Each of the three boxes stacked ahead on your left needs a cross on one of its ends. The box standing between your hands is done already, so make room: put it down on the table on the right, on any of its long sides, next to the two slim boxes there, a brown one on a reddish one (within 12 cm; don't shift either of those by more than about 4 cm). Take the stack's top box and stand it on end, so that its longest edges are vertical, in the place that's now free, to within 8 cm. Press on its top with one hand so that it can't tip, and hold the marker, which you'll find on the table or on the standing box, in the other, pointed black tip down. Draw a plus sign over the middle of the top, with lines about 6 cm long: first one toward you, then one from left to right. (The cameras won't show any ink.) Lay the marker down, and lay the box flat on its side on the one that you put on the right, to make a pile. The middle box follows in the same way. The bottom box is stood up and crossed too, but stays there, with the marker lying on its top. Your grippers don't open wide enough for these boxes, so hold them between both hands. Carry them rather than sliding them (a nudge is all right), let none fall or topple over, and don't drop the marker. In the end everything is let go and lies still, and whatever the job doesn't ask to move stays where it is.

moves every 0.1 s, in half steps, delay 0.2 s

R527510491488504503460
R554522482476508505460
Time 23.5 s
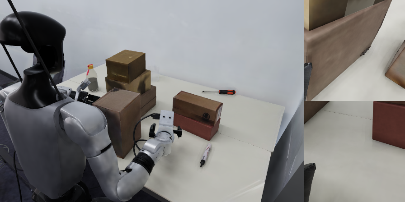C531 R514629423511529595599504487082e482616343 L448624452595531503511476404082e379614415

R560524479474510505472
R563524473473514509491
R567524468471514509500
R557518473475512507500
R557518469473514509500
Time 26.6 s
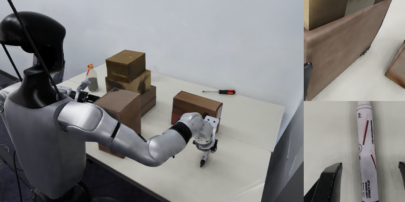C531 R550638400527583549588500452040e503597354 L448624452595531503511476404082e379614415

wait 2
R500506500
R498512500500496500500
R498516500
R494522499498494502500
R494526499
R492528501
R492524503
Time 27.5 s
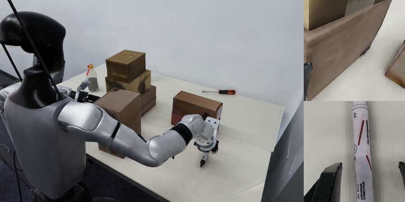C531 R551640399527582550588499453040e503597354 L448624452595531503511476404082e379614415

R494522503
R494524501
R494522501
R494520501
R494520499
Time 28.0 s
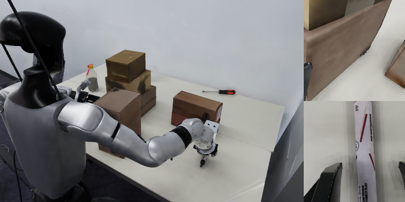C531 R550643400526582550589500454040e502598355 L448624452595531503511476404082e379614415

R494520501
R494518501
R494518501
R494516503
R494516503
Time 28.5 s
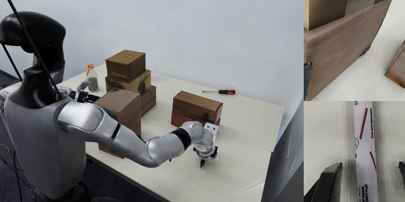C531 R550645400526583550589500454040e502599355 L448624452595531503511476404082e379614415

R494516503
R493516505
R493516505
R492516503
R500500500500500500500
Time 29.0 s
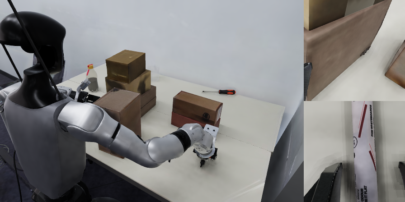C531 R551647400527582550589499454040e502599356 L448624452595531503511476404082e379614415

R500500500
hold
hold
hold
hold
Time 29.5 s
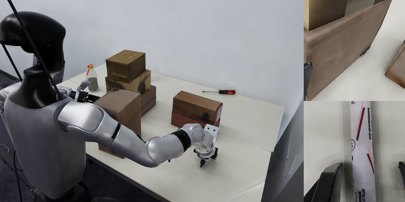C531 R551647400527582550589499454040e502599356 L448624452595531503511476404082e379614415

hold
R498500500
R498500500500500500460
R498500500500500500460
R498500500500500500474
R500500500500500500486
R500500500500500500486
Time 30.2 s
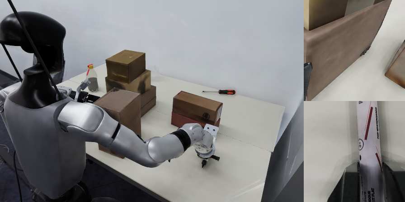C531 R551647400527582550589499454015e502599356 L448624452595531503511476404082e379614415

R500500500500500500486
R500486500
R500472500
R500476500
R498486502
R498496502
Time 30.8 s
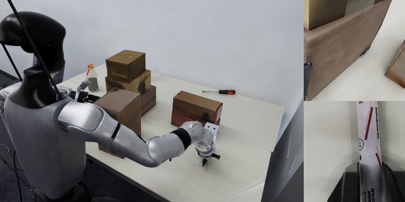C531 R551644399528582549589498454015e502598356 L448624452595531503511476404082e379614415

hold
hold
hold
R488488501502492500490
R474478503502484500490
R449474510502472498490
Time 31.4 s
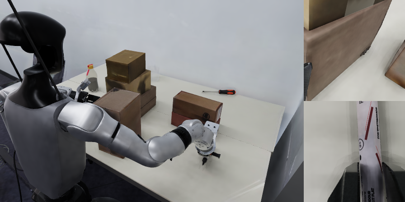C531 R551643399527582550589499455015e502598354 L448624452595531503511476404082e379614415

R428474518504466500490
R428478520504468500490
R426478521504470500490
R423482517504468500490
R421486515504468502490
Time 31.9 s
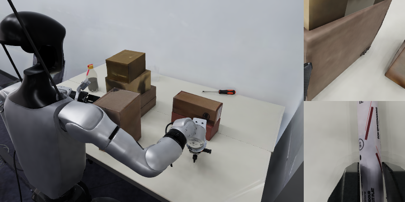C531 R538639401516582555597499475015e500599347 L448624452595531503511476404082e379614415

R421486513504470502490
R419490509502472502490
R414494504502472502490
R442494505502480502490
R442498503502482502490
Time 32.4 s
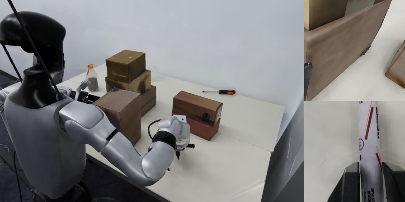C531 R520638403501582557600501498015e498600341 L448624452595531503511476404082e379614415

R434502500502482502490
R415506496502476502490
R437502497502482500490
R441506497502484500490
R443512495500484500490
